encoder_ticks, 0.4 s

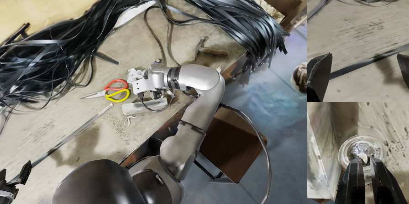R joints -82 -85 90 -16 48 55 39, 227 -256 29, -1 0 -100, 88 -48 -1, 9. L joints -19 51 32 -24 6 81 -74, 290 276 116, 71 -34 -62, -36 -93 9, 80. Camera 49 -93 711, 22 -18 -96, -63 -77 0
1114,1085,3073,1866,2596,2670,2497,9,1830,2630,2410,1778,2111,2965,1203,80

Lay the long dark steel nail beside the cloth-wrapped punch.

1114,1085,3073,1866,2596,2670,2497,22,1830,2630,2410,1778,2111,2965,1203,80
